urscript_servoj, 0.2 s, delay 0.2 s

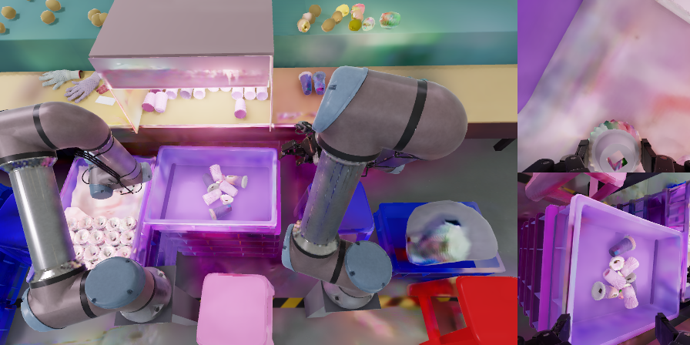R joints 67 -71 133 -140 -52 -24, 459 -174 2, 9 62 -78, 0 78 63, 87. L joints 103 -31 110 -174 -89 -14, 519 564 -245, 9 4 -99, -46 89 0, 55. Camera -150 -45 937, 51 -1 -86, -6 -100 -2
servoj([1.1768, -1.2329, 2.3283, -2.4518, -0.9145, -0.4240]) # right
rq_move(1) # right
servoj([1.7900, -0.5403, 1.9182, -3.0382, -1.5501, -0.2460]) # left
rq_move(94) # left

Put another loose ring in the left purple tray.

servoj([1.4545, -1.0857, 2.2758, -2.6436, -1.0430, 0.2017]) # right
rq_move(49) # right
servoj([1.7897, -0.5369, 1.9173, -3.0407, -1.5501, -0.2463]) # left
rq_move(24) # left
